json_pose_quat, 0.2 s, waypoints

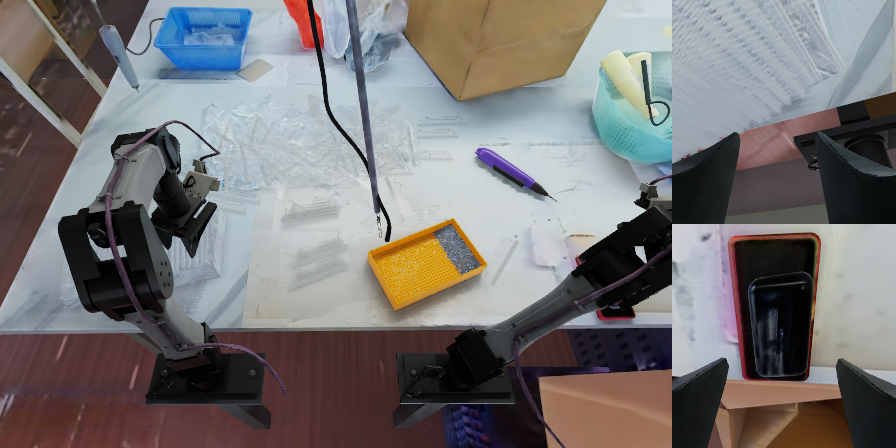R 198 -644 92, 33 4 -94, 3 -100 -4, 81. L 234 320 125, -5 -1 -100, -35 -93 3, 57. Camera -173 -2 838, 54 0 -84, 0 -100 0
{"right": {"position": [0.198, -0.644, 0.092], "rotation": [0.020, -0.985, -0.010, -0.168], "gripper": 0.081}, "left": {"position": [0.234, 0.320, 0.125], "rotation": [0.011, 0.983, -0.181, -0.024], "gripper": 0.057}}

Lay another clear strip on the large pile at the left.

{"right": {"position": [0.196, -0.642, 0.115], "rotation": [0.012, -0.986, -0.009, -0.167], "gripper": 0.082}, "left": {"position": [0.229, 0.296, 0.133], "rotation": [0.003, 0.975, -0.224, -0.012], "gripper": 0.058}}
